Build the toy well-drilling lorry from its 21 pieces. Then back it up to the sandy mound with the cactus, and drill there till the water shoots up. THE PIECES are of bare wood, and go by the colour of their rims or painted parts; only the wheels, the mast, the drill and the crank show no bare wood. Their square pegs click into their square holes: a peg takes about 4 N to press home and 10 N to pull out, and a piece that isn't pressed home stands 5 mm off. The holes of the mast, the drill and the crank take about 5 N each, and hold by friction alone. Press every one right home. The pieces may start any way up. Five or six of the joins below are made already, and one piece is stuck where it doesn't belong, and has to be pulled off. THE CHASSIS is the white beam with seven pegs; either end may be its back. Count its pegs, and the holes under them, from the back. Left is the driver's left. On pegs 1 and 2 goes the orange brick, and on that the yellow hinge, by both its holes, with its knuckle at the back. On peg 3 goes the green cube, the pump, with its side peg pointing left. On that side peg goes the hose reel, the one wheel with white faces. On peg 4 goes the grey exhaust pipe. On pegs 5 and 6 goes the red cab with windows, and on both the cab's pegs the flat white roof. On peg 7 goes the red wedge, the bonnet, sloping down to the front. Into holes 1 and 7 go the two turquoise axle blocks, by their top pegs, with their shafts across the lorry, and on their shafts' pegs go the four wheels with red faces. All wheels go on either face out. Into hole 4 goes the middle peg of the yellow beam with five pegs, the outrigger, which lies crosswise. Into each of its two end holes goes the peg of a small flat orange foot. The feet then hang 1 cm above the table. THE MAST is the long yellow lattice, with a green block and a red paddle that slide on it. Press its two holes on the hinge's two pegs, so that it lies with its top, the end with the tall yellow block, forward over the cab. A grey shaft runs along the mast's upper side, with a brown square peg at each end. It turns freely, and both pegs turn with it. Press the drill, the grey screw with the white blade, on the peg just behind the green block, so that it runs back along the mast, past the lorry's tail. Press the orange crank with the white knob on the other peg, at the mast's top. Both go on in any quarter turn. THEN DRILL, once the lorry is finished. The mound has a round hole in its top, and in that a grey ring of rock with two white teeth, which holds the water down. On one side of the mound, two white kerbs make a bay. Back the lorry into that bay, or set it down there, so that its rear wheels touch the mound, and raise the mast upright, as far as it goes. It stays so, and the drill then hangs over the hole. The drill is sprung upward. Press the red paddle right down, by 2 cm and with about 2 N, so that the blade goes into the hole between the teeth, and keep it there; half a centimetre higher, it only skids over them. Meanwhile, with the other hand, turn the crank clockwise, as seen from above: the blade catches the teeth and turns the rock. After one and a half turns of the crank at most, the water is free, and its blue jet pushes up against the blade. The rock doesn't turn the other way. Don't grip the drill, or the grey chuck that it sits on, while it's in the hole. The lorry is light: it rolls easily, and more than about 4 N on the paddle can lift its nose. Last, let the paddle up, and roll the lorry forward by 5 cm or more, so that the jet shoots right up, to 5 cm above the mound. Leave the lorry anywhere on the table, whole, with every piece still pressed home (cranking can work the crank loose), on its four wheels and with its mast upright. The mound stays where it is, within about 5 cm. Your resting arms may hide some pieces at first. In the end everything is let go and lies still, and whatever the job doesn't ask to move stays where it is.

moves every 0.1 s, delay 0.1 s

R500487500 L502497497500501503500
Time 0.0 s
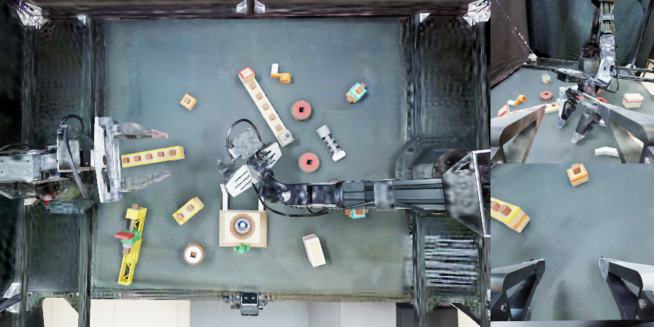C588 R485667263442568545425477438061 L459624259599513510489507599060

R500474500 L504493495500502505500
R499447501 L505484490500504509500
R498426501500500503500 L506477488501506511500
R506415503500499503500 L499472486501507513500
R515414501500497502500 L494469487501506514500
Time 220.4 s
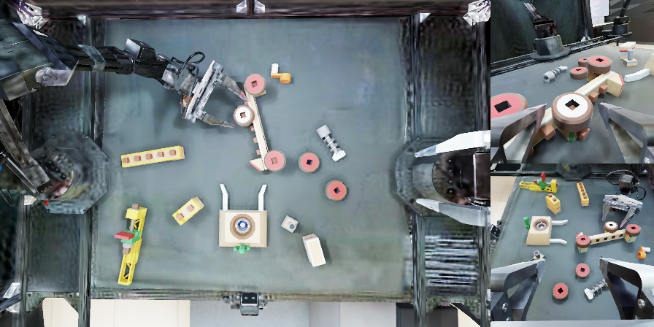C588 R559599248421561501499501400060 L493663286586511450551485585060

R496507499 L512496496503499498500
R496508499 L507492500502499498500
R497507499 L503492501
R496508500 L502493502
R496508500 L502492502502500498460
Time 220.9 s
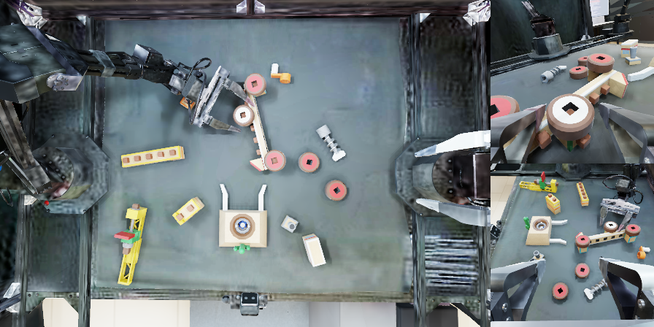C588 R559599248421561501499501400060 L496665284586511451551484585060

R496508500 L502491502502500498460
R496508500 L502491502502500498460
R496507500 L501491502502500498460
R496508500 L501491501502499498460
R496508500 L501492502502499498460
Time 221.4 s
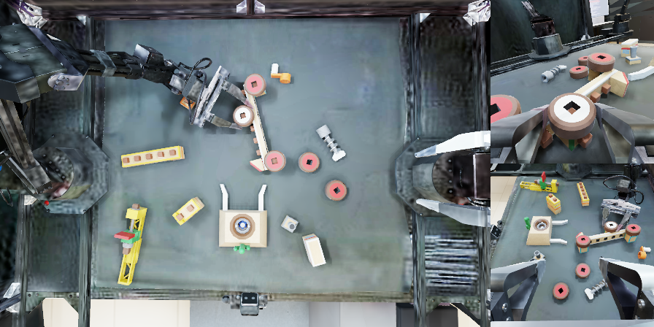C588 R559599247421561501499500400060 L496665284586511450551484585047

R496508500 L501491503
R497508499 L502491501
R496508500 L501491502
R496508499 L501492501
R497507500 L501492502
R496508500 L502491502
R496508500 L501491501
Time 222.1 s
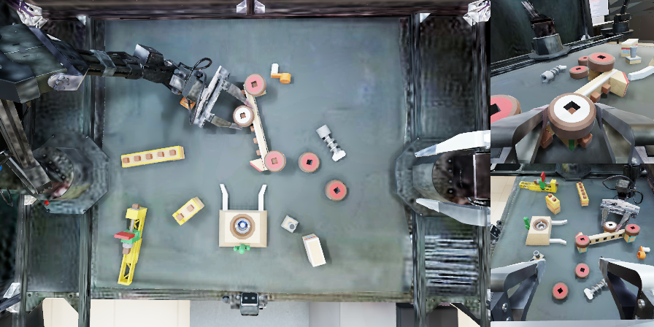C588 R559599248421561501499501400060 L496665284586511450551483585047

R496508500 L501492501
R496508500 L501492501
R496508500 L501492501
R497508500 L501492501
R496508500 L501492502
R496508500 L501492501
R496508500 L501492501
R496508500 L500486500
R497508500 L500480500501500500490
R497507500 L501473500508502495490
R497507500 L503467500516503489490
R497507500 L505467500521504485490
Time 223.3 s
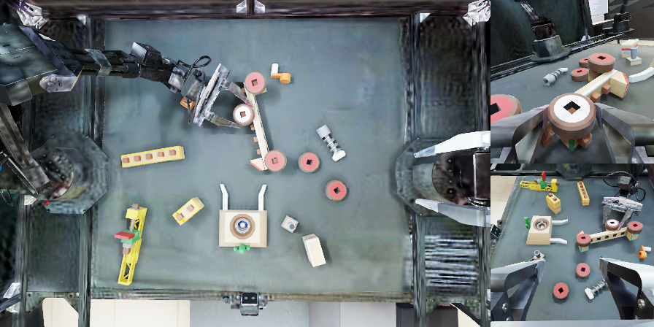C588 R559600247421561501499500400060 L496661284586511450551478583047

R497506500 L506468500523505483490
R497506500 L506470499523505483490
R497505500 L507469500523505482490
R497505500 L507467500523505481490
R496505499 L507468498523505481490
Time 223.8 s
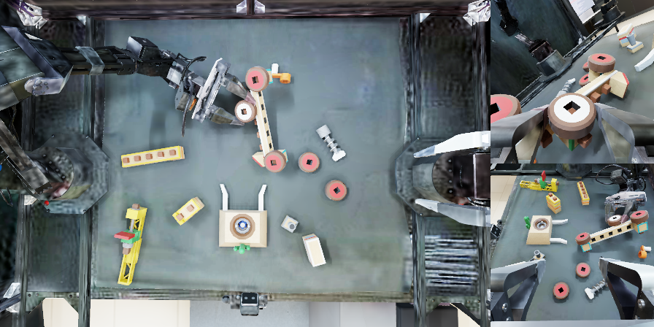C588 R559600247421562501499500400060 L497654284585509448547442566047

R497505499 L506466498523505481490
R497506500 L506467497523505482490
R497506499 L506467498523505482490
R497506499 L506468499523504481490
R497505499 L505469497522504481490
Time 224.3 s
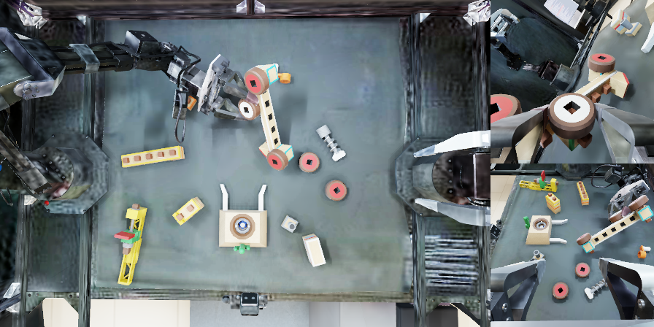C588 R559600248421561501499501400060 L499647284583507445532413538046

R497506499 L505469496522505481490
R497506499 L504468496522505481490
R497505499 L504468496522504481490
R497504499 L504468496522504481490
R498504500 L504468496522504481490
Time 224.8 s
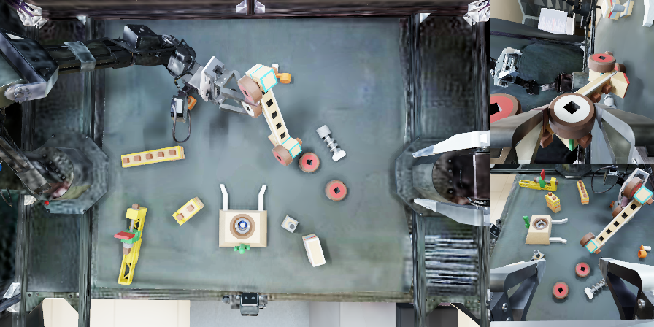C588 R559600248421562501499501400060 L500640283581505442509401505046

R498504500 L503469496521504481490
R498504500 L503468496521504480490
R498504501 L502467496522504480490
R498504500 L502468495522504480490
R494496500496503497492 L502468494522504480490
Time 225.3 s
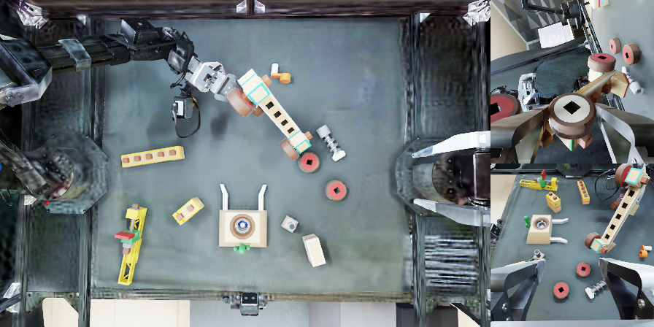C588 R559600247422562501499500400060 L501633282578504438483405472046

R491487500491506496492 L501468494521503480490
R481480502484512492495 L501469493521504480490
R472476504478516489500 L501468494521504480490
R464478507475519486500 L500469493521504480490
R460479509474520485500 L500468494521503480490
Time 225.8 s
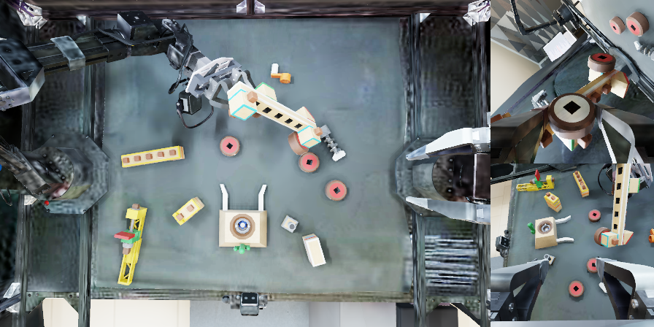C588 R552595248429571499483481403053 L501627281576503435457427447046

R456482512474520485500 L500469493520503480490
R455483514474520486500 L500470493520503480490
R454487519474520486500 L499471493518503481490
R454489522474519486500 L499472493517503483490
R454493528474520486500 L499475496513502486490
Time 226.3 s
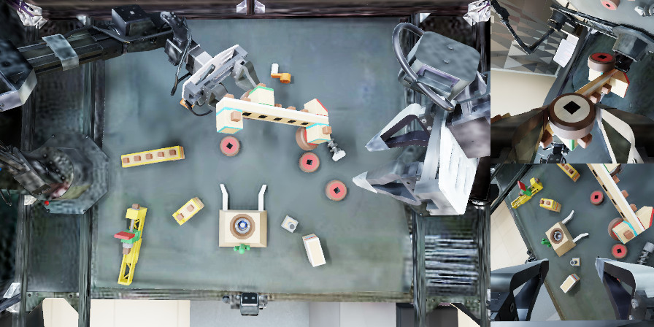C588 R533590254446583487447454429053 L501621279574503432439458432046

R456496532474520486500 L500476495511502488490
R458500537475519486500 L500479496507502492490
R461503540475519486500 L500480496504501494490
R466508546475518486500 L500482497503501496490
R470511548476518487500 L500483497502500496490
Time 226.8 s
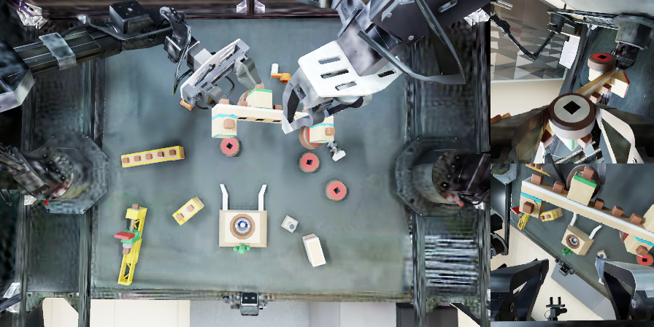C588 R513593269461586467417452471053 L501618278572503431434471430046

R478513544479515489500 L500483498502500496490
R483514539482512491500 L500484498502500497490
R489511519490507495500 L500483498501500497490
R492509503496503499500 L500483498501500497490
R496500493 L500483498501500497490
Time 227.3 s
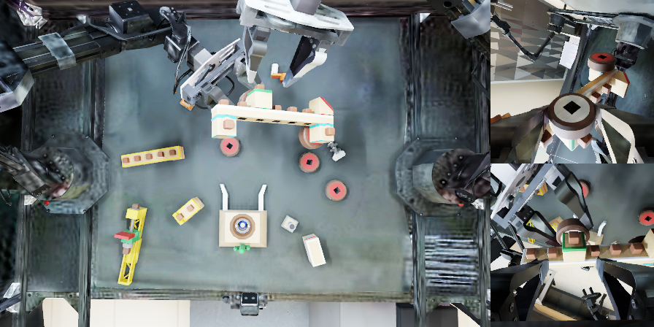C588 R504602286468581451407464502053 L501618278572503431434472430046

R499496493 L500483498502500496490
R501493494 L500484498502500497490
R502492496 L501483499502500497490
R502492496 L500483498501500497490
R502493496 L500484499501500497490
R502492496 L501483497501500496490
R502493496 L501483497501500497490
R502493496 L500483498501500497490
R502493496 L500485498501500497490
R502492496 L500484498501500497490
R503492496 L500483498502500496490
R503493496 L500483498501500497490
R502497494 L500483498501500497490
R500501492500499504500 L501484497501500497490
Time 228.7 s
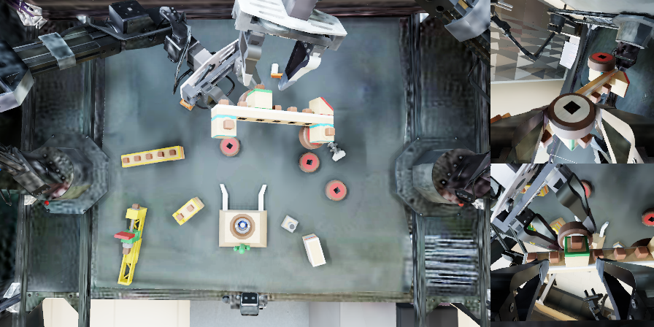C588 R503604285467581451407464503053 L501618278572503431434472430046

R500503490501498504500 L500484498501500497490
R500500489502498505500 L500484498502500497490
R501498488502498505500 L500483498501500497490
R501499489502498505500 L500483498501500497490
R501498490502498505500 L500483498501500497490
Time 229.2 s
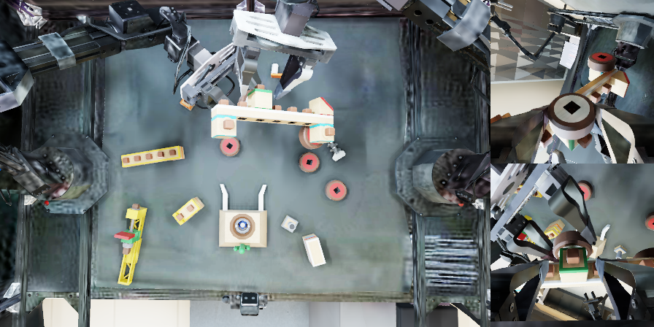C588 R502611283467580450407463502053 L501618278572503431434472430046

R501498489501498505500 L500484498501500497490
R502493491501498505500 L500484498502500497490
R503489493501499504500 L500483498501500497490
R503487495502499504485 L500484498501500497490
R503488496502499504485 L500484498501500497490
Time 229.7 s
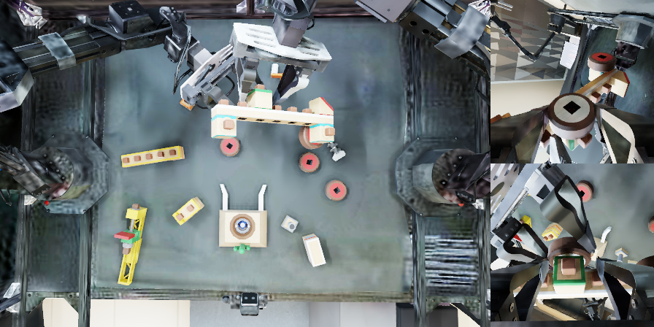C588 R501615282466579450408462502050 L501618278572503431434472430046

R502487496502499504460 L500484498502500497490
R503486496502498504461 L500484498501500497490
R505487496502498503470 L500484498501500497490
R505487497501498502470 L500483499501500497490
R504486496502499503470 L500484499501500497490
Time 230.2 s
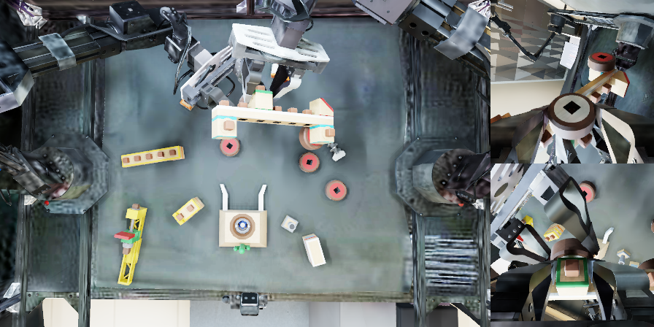C588 R500615281465579450408460502031 L501618278572503431434472430046

R504486497502499503490 L500484499501500497490
R504487497502499503490 L500484500501500497490
R505487497501499502490 L500483499501500496490
R505487497502499502490 L499484500501500497490
R505487497502499503490 L499484500501500497490
R504487497502499503490 L500484500501500497490
R505487497502499502490 L500484499501500497490
R505487497502499502490 L499484500501500497490
R505487496501499503490 L499484500501500497490
R504486496502499503490 L500484499501500497490
R504487497502499502490 L500484499501500497490
R505487497501499502490 L499484500501500497490
R504487496501498503490 L499484500501500497490
R504487497501499503490 L500492500501500498490
R505487497502498503490 L500500499500500500490
R504488497502498502490 L500499499500500500515
R504488497502499502490 L500498499500500500515
R504486497502499503490 L499498500500500500513
R503486497501499503490 L500498500
R503485497501499504490 L500498500
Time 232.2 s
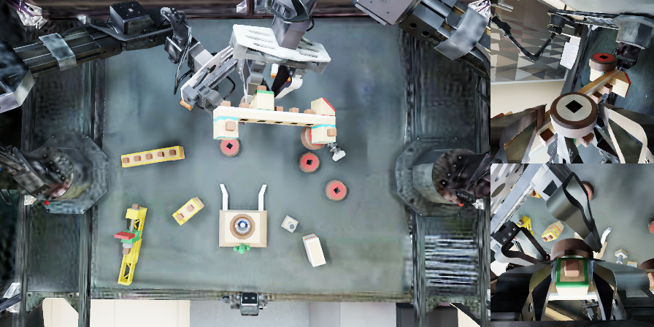C588 R501615281466580450408461502031 L501618277572503431434472430060

R503485497501499504490 L500498500
R503486496501499504490 L500498500
R502486497501499503490 L500498500
R502486497501499503490 L500498500
R503485497501499504490 L500498500
R502485497501499504490 L500498500
R502486497501499504490 L490497509
R502486497501500504490 L481497519
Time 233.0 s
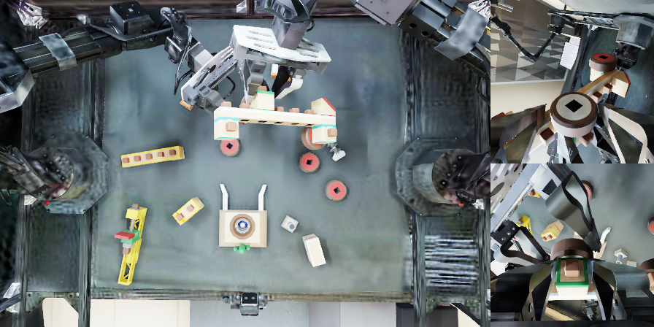C588 R501615281466580450408461501031 L501618277572503430434472430060

R502486497501499504490 L480501532508491505500
R502486497501499503490 L485504541517481510500
R503486497501499503490 L489503544523475512500
R502485496501499504490 L490501544525473513500
R502486498501500503490 L486499548525471511500
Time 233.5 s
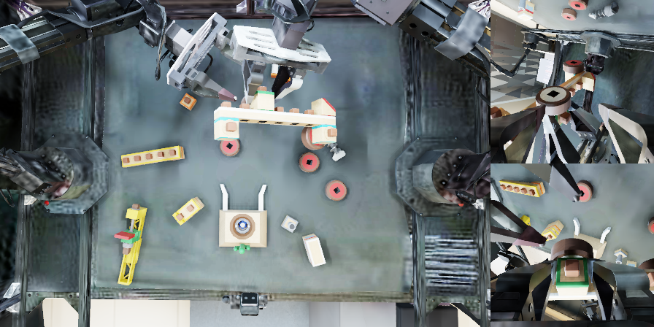C588 R501615281466579450408461501031 L495620292583524449453481414060

R502486498501500503490 L483494552526470510500
R502485498501500504490 L476488556526469508500
R502485498502499504490 L471482558526469506500
R502486498502500503490 L464475558526469504500
R503486497501499503490 L458469558526468503500
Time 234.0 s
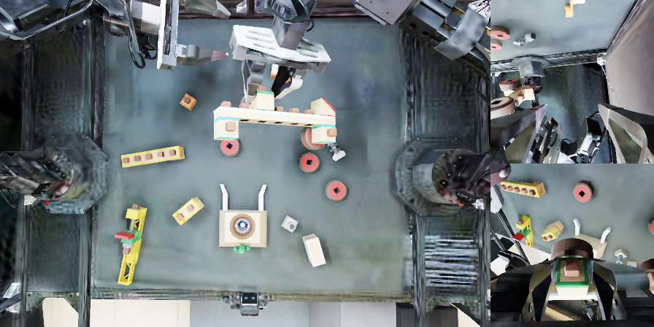C588 R501615281466580450408461501031 L487616314590544503497513401060

R500500496502495501490 L454460551524468499500
R498514495504492499490 L453452545523468496500
R498524491507484497490 L457444531514468488500
R500526487509478497490 L461440519507470480500
R503526486510475496490 L471444503498476474500
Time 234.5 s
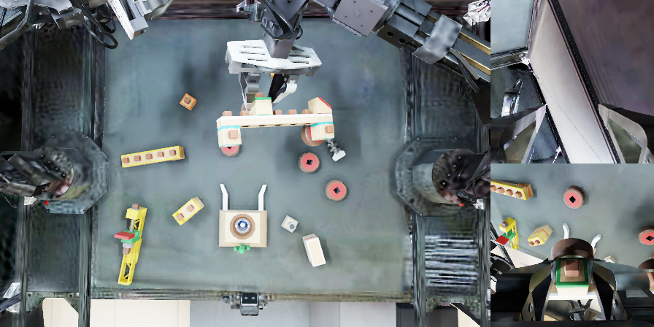C588 R501624280476583450407466489031 L468595333578529556545537419060

R504525486510474496490 L479451493491481470500
R505523487509474496490 L486462486485486469500
R505523487508473496490 L489469483482489469500
R505521489507473496490 L492479482479492470500
R506520491507473496490 L494485482477494470500
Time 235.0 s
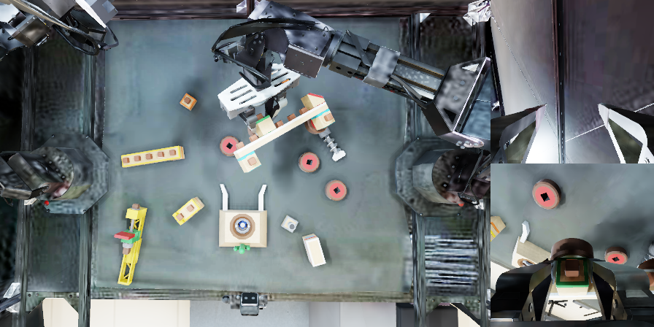C588 R503641275504590456416479450031 L459576329569507572573494432060

R507518491506473495490 L494490481476495471500
R507517492506474495490 L494494481475496472500
R507515492505474494490 L494498481473497473500
R506514492504473494490 L494502481472497474500
R506513493504473493490 L494507480470498475500
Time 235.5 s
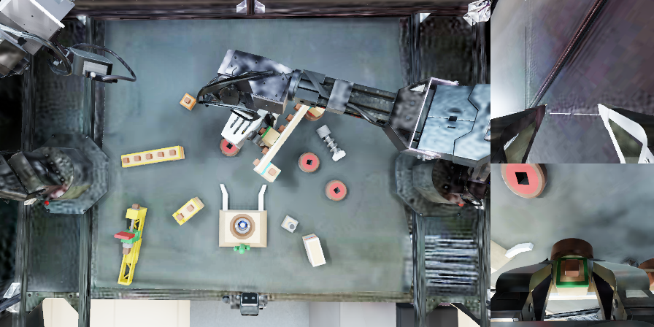C588 R507654271531590469442492419031 L455571320566505575561438450060

R506512493503474493490 L495509478470498476500
R504510495503479495490 L494512477469498477500
R503510496502484496490 L496516476468499478500
R500510499502491499490 L497519474466500480500
R499509500501496501490 L497521473466500481500
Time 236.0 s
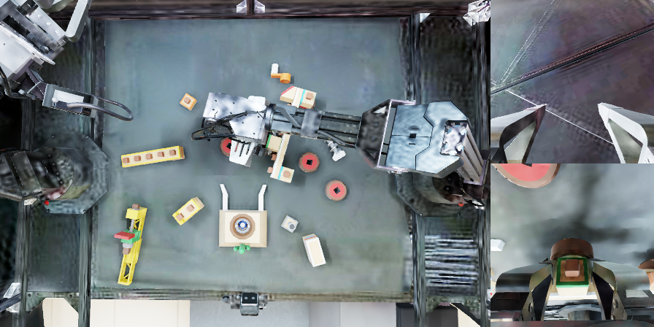C588 R510665269549586484470500405031 L451574309567514573531405489060

R498501501 L498523470465500483500
R499495501 L499525468464500484500
R501491500 L498527464463501486500
R500490500 L498528462463501488500
R500490500 L497528458462501491500
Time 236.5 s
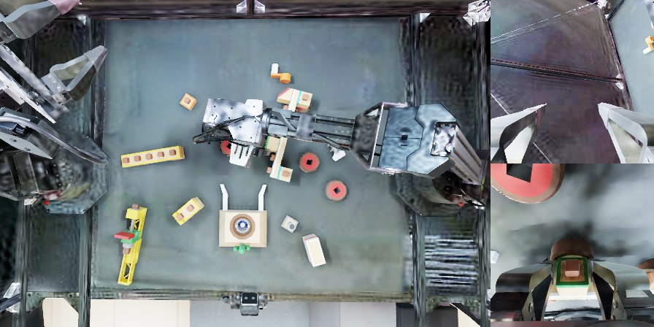C588 R509669269549586485471500404031 L448583295574531560503409542060

R500490500 L498529455462502493500
R500489500 L496529452461503495500
R500490500 L494528449461504497500
R500489500 L491527447462504499500
R500490500 L489525445463504501500
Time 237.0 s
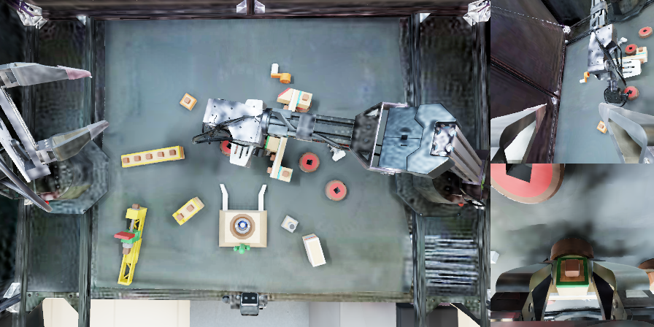C588 R509669269549586485471500404031 L444593273580549533496449586060

R500489500 L488522448467505504500
R500489499 L488519452471506505500
R500490500 L490514463477505506500
R500490500 L492511471482504505500
R500490500 L497508484491502504500
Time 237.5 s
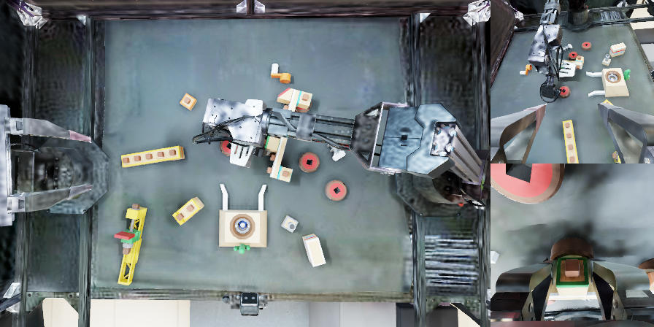C588 R509669269549586485471500404031 L437599253580559501503494600060

R499489500 L501506493497501503500
R500489500 L503505498500501503500
R500490499 L504505501
R500489500 L505504502
R500489500 L505504503502499502500
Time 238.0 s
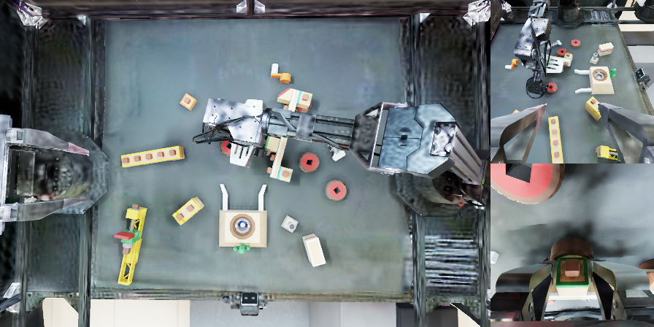C588 R509669269549586485471500404031 L435600249580560496504501600060

R500489500 L505504503
R500489500 L505504502502500502500
R500489500 L505504501
R500489500 L505504502
R500489500 L505505501
R500489499 L505504502
R500489500 L505504501
R500489500 L505503502
R500489500 L505504501
R500487500501499501490 L505504501
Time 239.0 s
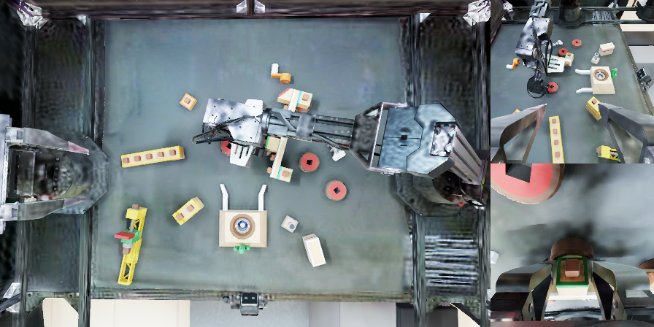C588 R509669269549586486471500404031 L435600249580560497504501600060

R500491500 L505504502
R500494500 L506504502
R499494499 L505504502
R500492499 L505504502
R500491499 L505504503
R500491499 L505504502
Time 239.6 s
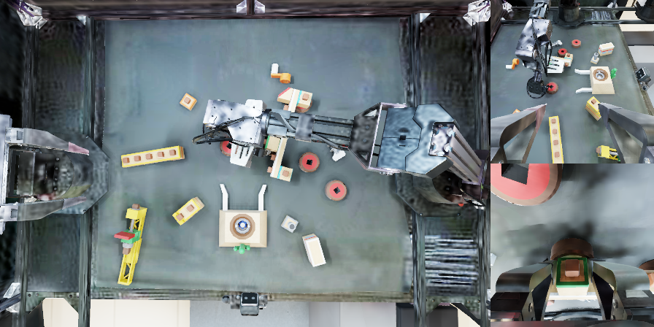C588 R510670269550586486472501404031 L435600249580560496504501600060

R500490499 L505503502
R500491499 L505504502
R500491499 L506504502
R500491499 L505504502502500503500
R499491499 L505504502
R499490500 L506504502502500503500
R499490501 L506503502
R499491500 L506503502
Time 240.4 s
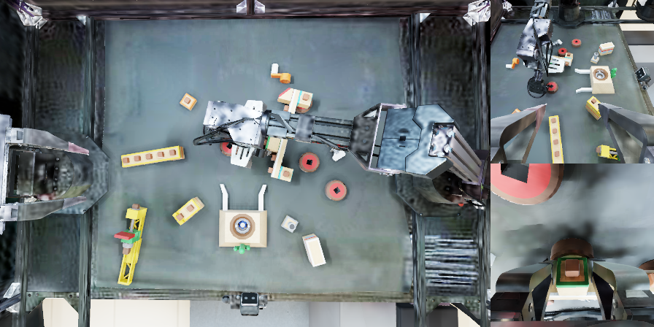C588 R510670269550586487472502404031 L435601249579561496504501600060

R499491500 L506503501
R498491500 L506503502
R499491500 L506503501
R499496500500500501490 L505503501
R499501500500500500490 L506503502
R499500500500500500514 L506503501
R499500499500500500514 L506503501
R499499500500500500512 L506503502
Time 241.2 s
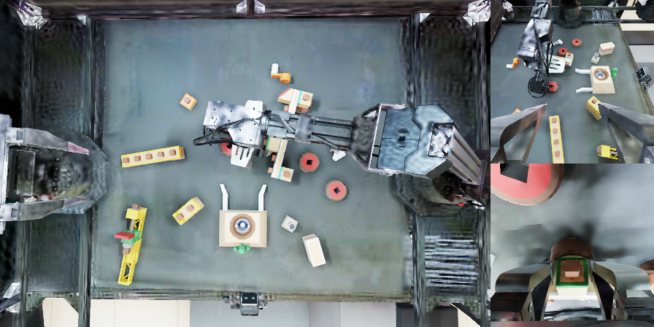C588 R510670269551585487472502404036 L435601249579561497504501600060

R498497501 L506503502
R498497500 L506503502
R498497500 L506503502
R498497500 L506503502
R498497500 L506503502
R498497500 L506503502
R495484501 L506503502
